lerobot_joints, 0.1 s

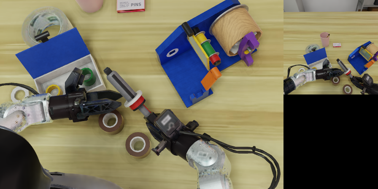R joints 21 -32 8 -22 12 15 40, 202 -98 57, 55 68 -48, -75 66 6, 20. L joints -31 40 -60 16 -85 14 -45, 237 -23 90, 16 -98 -7, 55 15 -82, 56. Camera 1 -204 877, 30 15 -94, 6 -99 -14
{"right_j1.pos": 20.7, "right_j2.pos": -32.4, "right_j3.pos": 8.1, "right_j4.pos": -21.6, "right_j5.pos": 12.4, "right_j6.pos": 15.1, "right_j7.pos": 39.9, "right_grip.pos": 24, "left_j1.pos": -30.6, "left_j2.pos": 40.0, "left_j3.pos": -59.5, "left_j4.pos": 15.6, "left_j5.pos": -85.5, "left_j6.pos": 14.1, "left_j7.pos": -44.7, "left_grip.pos": 66}

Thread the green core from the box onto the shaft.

{"right_j1.pos": 20.7, "right_j2.pos": -32.4, "right_j3.pos": 8.1, "right_j4.pos": -21.6, "right_j5.pos": 12.4, "right_j6.pos": 15.1, "right_j7.pos": 39.9, "right_grip.pos": 0, "left_j1.pos": -30.5, "left_j2.pos": 43.6, "left_j3.pos": -58.8, "left_j4.pos": 14.6, "left_j5.pos": -86.0, "left_j6.pos": 14.8, "left_j7.pos": -46.9, "left_grip.pos": 67}
